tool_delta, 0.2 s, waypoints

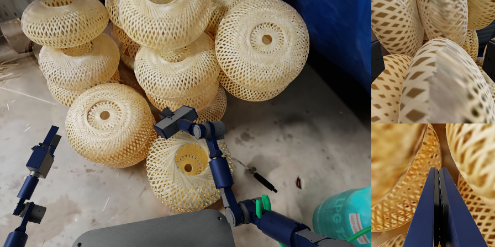R -16 1016 473, -42 75 52, 78 1 62, 0. L -449 1045 389, 21 8 97, 22 -98 3, 86. Camera 1270, 8 91 40, 100 -8 0

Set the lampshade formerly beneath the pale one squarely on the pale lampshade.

R499497515499500500500 L490502512500500500501
